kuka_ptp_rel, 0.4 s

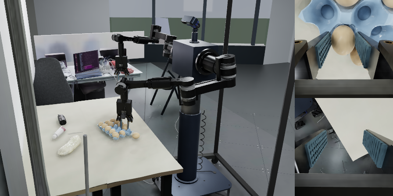R joints 9 8 -98 92 99 -44, 378 -497 204, 0 -1 -100, 87 -50 0, 56. L joints 9 94 -28 79 -77 86, 509 45 57, -7 -28 -96, 90 -43 6, 38. Camera 941 1678 867, -32 -88 -34, -94 34 0

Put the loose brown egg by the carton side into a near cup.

R: GRIP(58.4)
L: PTP_REL {A1 -0.36, A2 -0.21, A3 -0.35, A4 -0.15, A5 -0.26, A6 -0.23}
L: GRIP(52.9)
